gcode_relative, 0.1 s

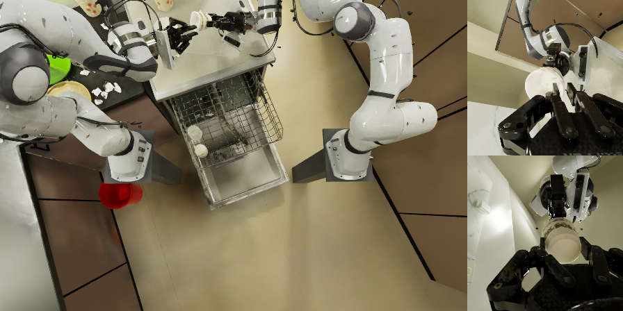R 441 131 228, -37 79 49, -68 -59 44, 58. L 403 172 226, 52 -81 -28, -51 -3 -86, 20. Camera -254 28 1129, 18 -1 -98, -1 -100 0

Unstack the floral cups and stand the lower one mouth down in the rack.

T1 G91 G1 X0.0 Y0.0 Z0.0 A0.0 B0.0 C0.0 S18.5
T2 G91 G1 X0.0 Y0.0 Z0.0 A0.0 B0.0 C0.0 S0.0
